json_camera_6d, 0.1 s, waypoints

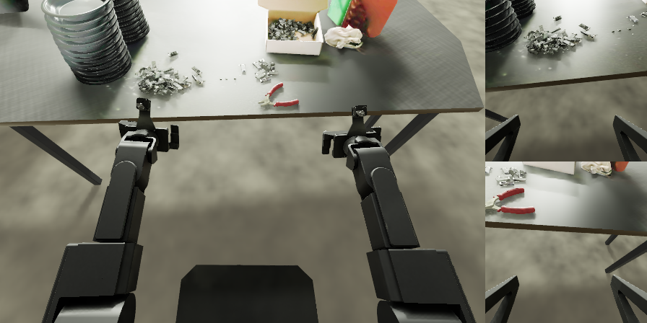R 296 -83 635, 8 -48 88, 99 -7 -12, 99. L -251 -101 628, -8 -50 86, 99 6 13, 99. Base. Camera 622, 0 -50 -87
{"right": {"position": [0.296, -0.083, 0.635], "rotation": [-0.119, -0.876, -0.468, 0.990, -0.069, -0.123], "gripper": 0.099}, "left": {"position": [-0.251, -0.101, 0.628], "rotation": [0.120, -0.865, -0.487, 0.989, 0.062, 0.132], "gripper": 0.099}, "base": [0.000, 0.000, 0.000]}

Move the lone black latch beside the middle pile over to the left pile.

{"right": {"position": [0.296, -0.083, 0.635], "rotation": [-0.119, -0.876, -0.468, 0.990, -0.069, -0.123], "gripper": 0.099}, "left": {"position": [-0.251, -0.101, 0.628], "rotation": [0.120, -0.865, -0.487, 0.989, 0.062, 0.132], "gripper": 0.099}, "base": [0.019, -0.004, 0.000]}
